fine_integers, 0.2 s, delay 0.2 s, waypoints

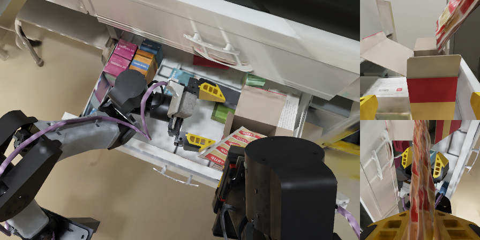R 233 -108 390, 52 28 -81, -83 -7 -56, 18. L 350 -61 204, 11 -99 2, -99 -11 -3, 89. Camera 145 -63 806, 28 11 -95, 36 -93 0
23263,-10752,39041,-19314,16440,-3041,1811,34963,-6126,20370,12589,-11705,13211,8906

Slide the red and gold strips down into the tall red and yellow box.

23358,-10840,39824,-18948,16143,-3376,1170,34528,-6077,18302,12885,-11630,12556,8987
